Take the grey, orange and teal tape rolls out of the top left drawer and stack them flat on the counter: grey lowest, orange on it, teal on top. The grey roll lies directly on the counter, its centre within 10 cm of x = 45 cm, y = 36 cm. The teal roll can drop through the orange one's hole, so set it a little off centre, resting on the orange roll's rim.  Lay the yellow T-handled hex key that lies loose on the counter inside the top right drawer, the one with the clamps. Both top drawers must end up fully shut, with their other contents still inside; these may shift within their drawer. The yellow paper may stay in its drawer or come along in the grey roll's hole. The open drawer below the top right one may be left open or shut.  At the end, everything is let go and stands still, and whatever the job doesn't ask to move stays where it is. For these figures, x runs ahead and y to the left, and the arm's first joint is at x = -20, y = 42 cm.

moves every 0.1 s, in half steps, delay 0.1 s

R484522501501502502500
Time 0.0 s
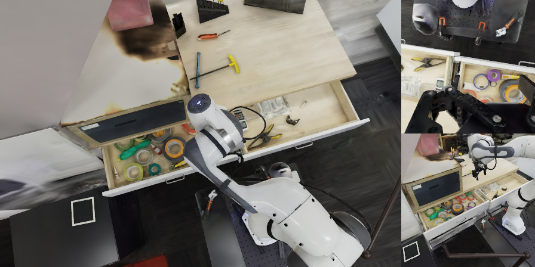C573 R520741308523596487411516458088e581673226

R466542499503502503500
R437582500504504507490
R415612496505508511490
R400634494506510513485
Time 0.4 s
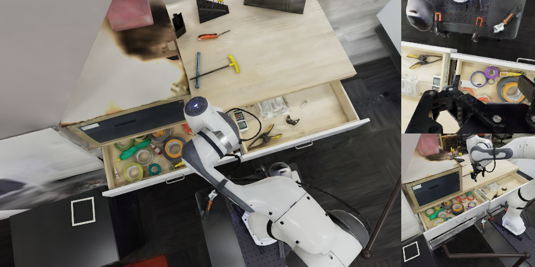C573 R514749309520597489410514459078e580672228

R395642491508510512494
R393642492508510512489
R393642492506510513494
R391640492506512513488
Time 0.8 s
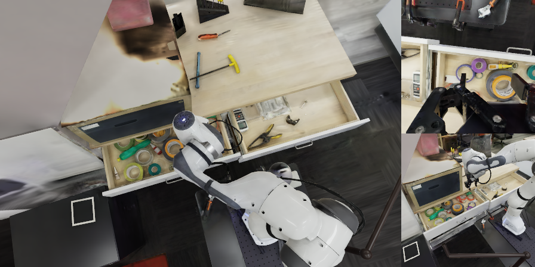C573 R498771308514599494408511462066e574671236

R392640494504512515493
R392642494506512515487
R395644497506510515493
R401644498508510512487
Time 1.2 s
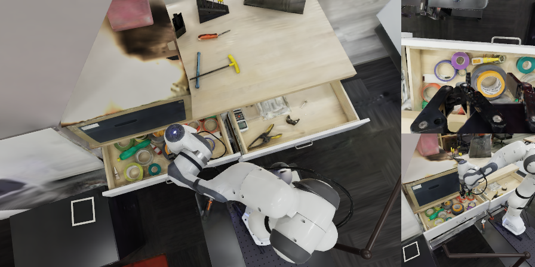C573 R481794308505600498406504467051e565672251

R408644498508510512494
R422638496505508509494
R432634495499506504500
R448630494
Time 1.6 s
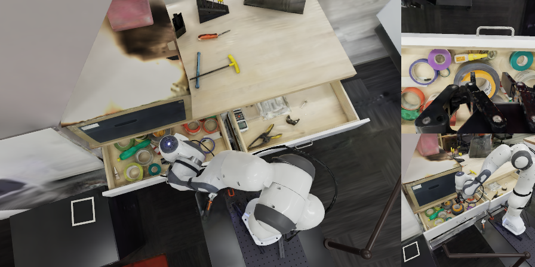C573 R472812307501600501405501470045e557676266

R456628498
R465622500
R472614498
R479582494
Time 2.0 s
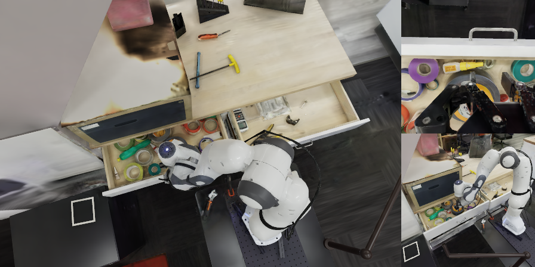C573 R468830305500600499404500470045e548683278

R485552490
R490524486
R494506485
R499496482
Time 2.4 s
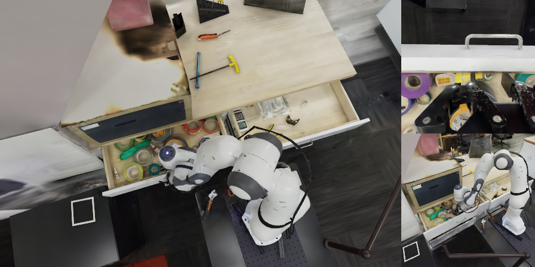C573 R467838301500600497404500471045e543688283

R504496478
R514496463
R522496439
R530494418
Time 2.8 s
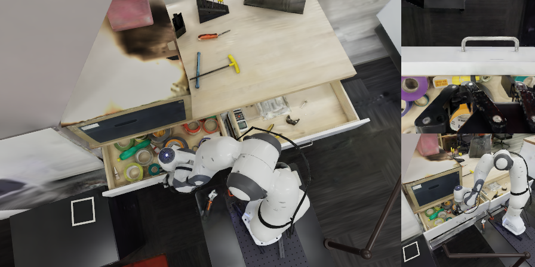C573 R467838300499600498404499472045e543687282

R537494398
R538494395
R537494399
R533494413
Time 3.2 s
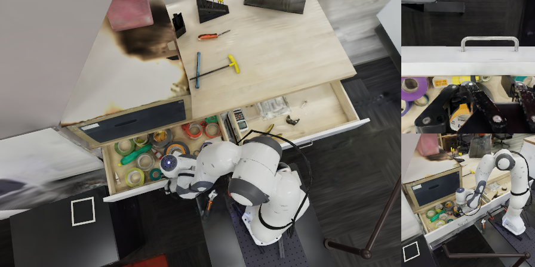C573 R470838290500600499404499472045e543686278

R529492429
R525490449
R521488465
R518486476
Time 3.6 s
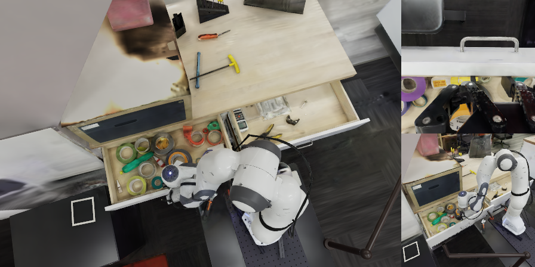C573 R472839281501600497404500471045e543684275

R516486483
R515486487
R514486490
R514486490
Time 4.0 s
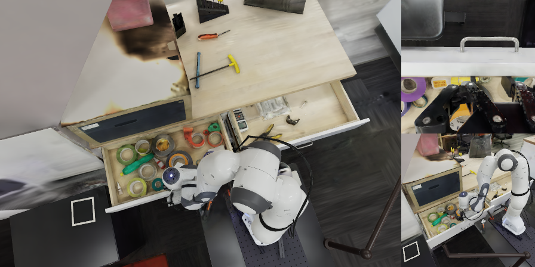C573 R472839280500600498404500471045e543684274

R512486490
R512486490
R512488490
R510492491
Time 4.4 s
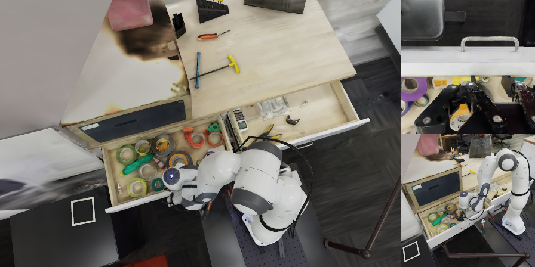C573 R473838280500600499404500472045e544683273

R508496493
R505500496
R503502497
R501504498
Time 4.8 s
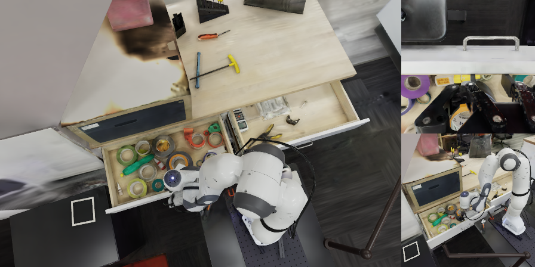C573 R474836279500600500404500472045e545682271

R501506496
R501506496
R497494511502502499500
R493484527
R490462536504506501500
R487442548506508500500
R482440568506512500504
R481446583508512500500
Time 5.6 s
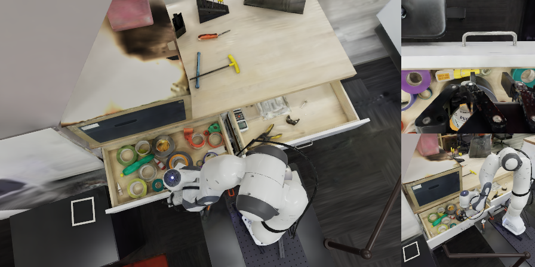C573 R473832282499600503403500475045e547680269

R473472614508514500507
R464498640508516500500
R458520662508518500505
R453538674508520500500
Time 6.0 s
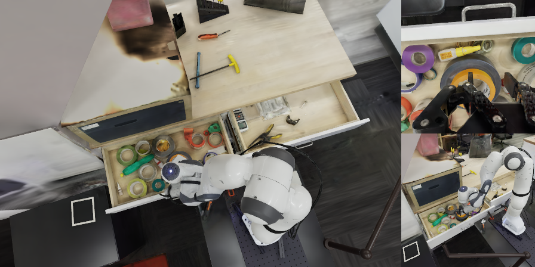C573 R470827299498599510402500482053e548680271

R449554673506520500505
R446562672506520498500
R445568660504514499500
R448568649503508497500
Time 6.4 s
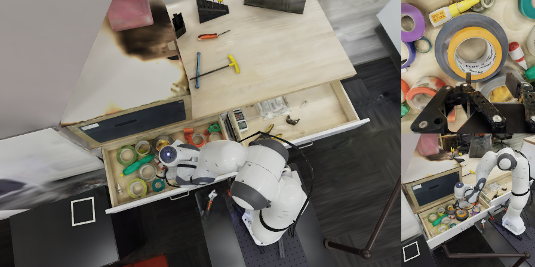C573 R466831318497599513401499490057e544685278

R454566628
R460560614
R473548585
R483536563
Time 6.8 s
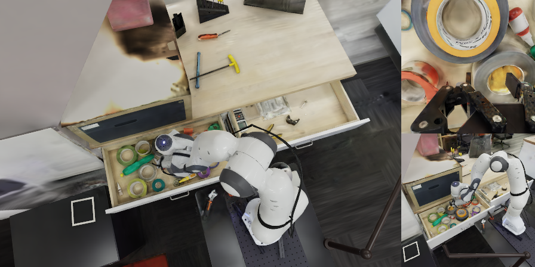C573 R460836330497599514400498493057e539692285

R491528548
R498522542
R501520539
R500516535
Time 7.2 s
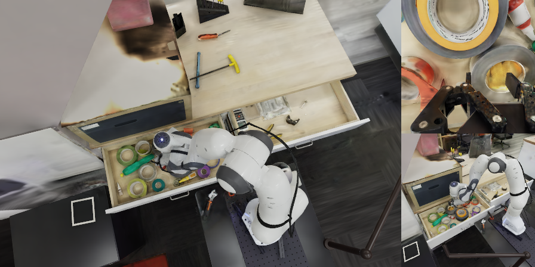C573 R460838333499599514400500492057e537695288

R498512528
R496506516
R497502505
R497498497
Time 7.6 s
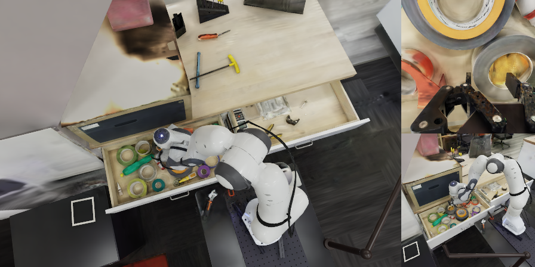C573 R459841337499599514400500491057e536697290

R498496494
R500494494
R500494494
R501494496
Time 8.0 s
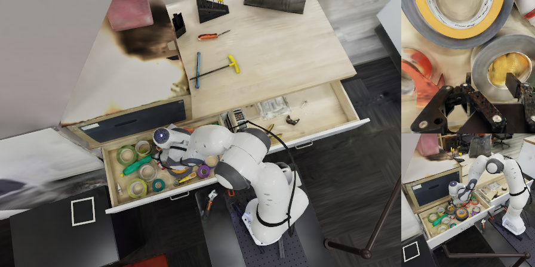C573 R459841337499599514400500491057e536698290

R503496497
R503496497
R504496499
R504496499
R504496499
R503496497
R503496497
R503496497
R503498497
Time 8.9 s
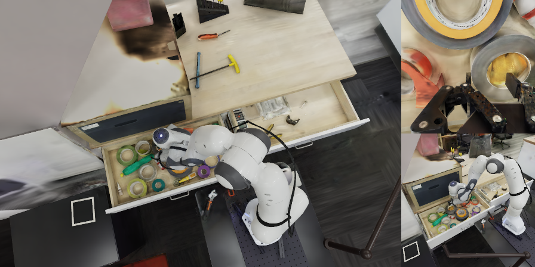C573 R459840337499599514400500491057e536698290

R503500497
R503500495
R503500497
hold
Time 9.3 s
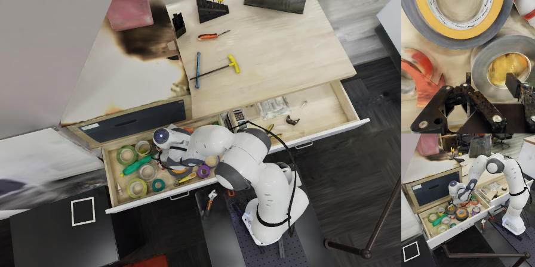C573 R459840337499599514400501491057e536697290

hold
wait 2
R504514507
R508528514
R508540514
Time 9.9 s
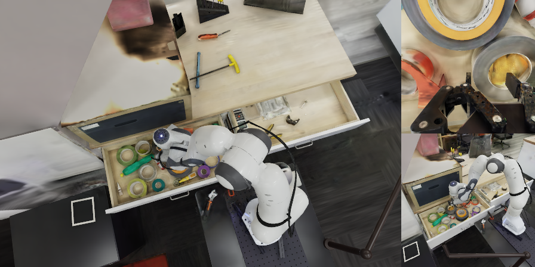C573 R460840337500599514400501492057e536697290

R504548515
R495558510
R490564507
R487566506
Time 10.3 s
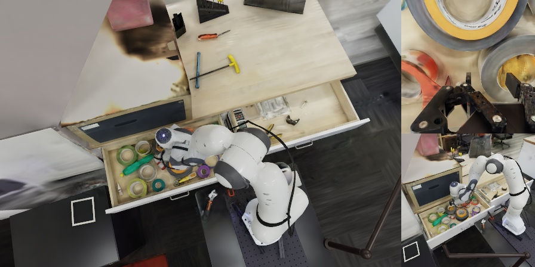C573 R463845337501599514400502492057e535699291

R486564508
R482550511
R481538514
R479528514501498504460
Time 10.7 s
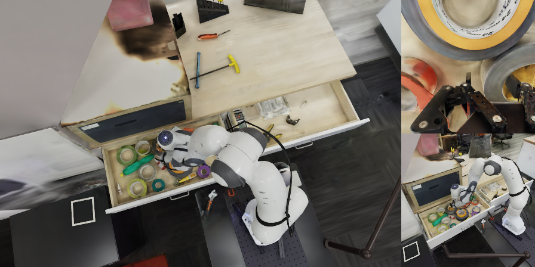C573 R464850336501599513400502492057e533702292

R479522514501498504460
R481520514501498504460
R487522512501500502460
R493524510500500500465
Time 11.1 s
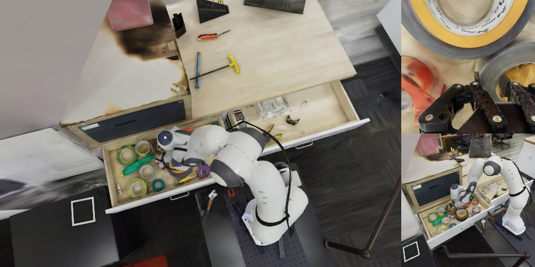C573 R462850338499599514400500492033e533703293

R495524506500498500468
R497520503500498500468e493516510
R497520503500498500468
R496520501
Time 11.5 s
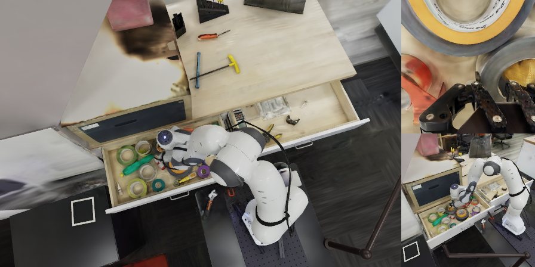C573 R461850338499599515400500492032e533703293

R498520501
R498520501
R498520501
R498504499507498502490
R498486494514498504490
R501466489521498506490
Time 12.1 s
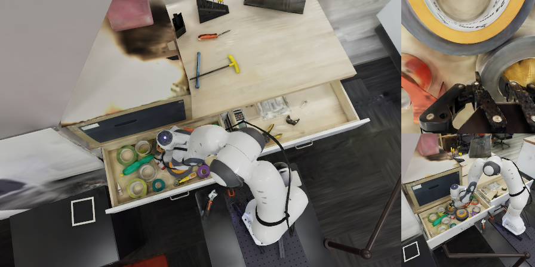C573 R461850339498598519400500492032e531702290

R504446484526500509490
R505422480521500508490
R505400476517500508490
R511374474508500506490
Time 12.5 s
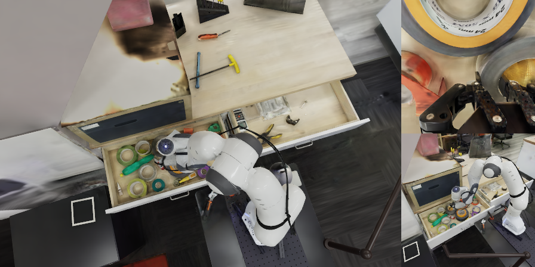C573 R461846337497596528400499491032e531698285

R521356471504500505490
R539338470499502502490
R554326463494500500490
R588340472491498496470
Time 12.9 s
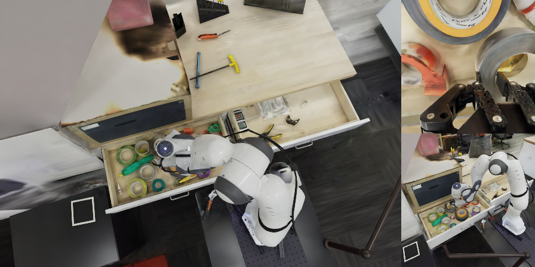C573 R461827335494596529400496493023e539688278

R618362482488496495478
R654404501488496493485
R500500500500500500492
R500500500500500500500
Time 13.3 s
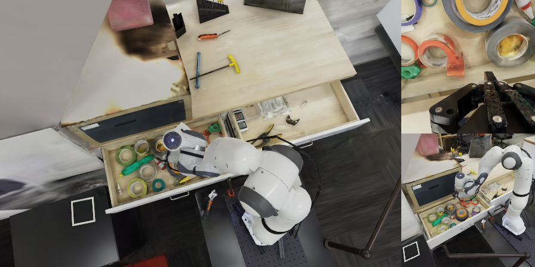C573 R475811337496596526400497494000e552679271

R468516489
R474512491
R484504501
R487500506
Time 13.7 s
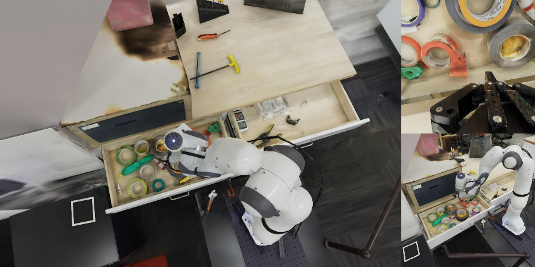C573 R472813335496597526400497494000e552678271

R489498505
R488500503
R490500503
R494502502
